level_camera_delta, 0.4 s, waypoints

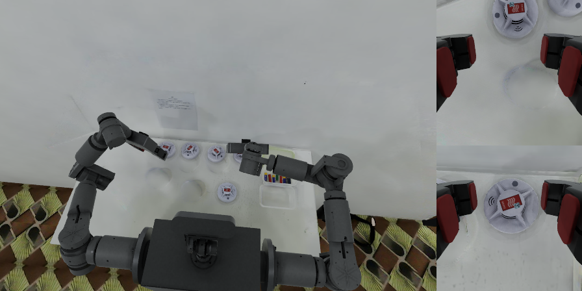R 145 1220 738, 1 86 50, 100 1 -4, 106. L -313 1173 691, 15 95 27, 89 -1 -46, 106. Camera 1271, 1 85 53, 100 -1 0

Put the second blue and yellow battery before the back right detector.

R502406495500500500500 L500500500500500500500
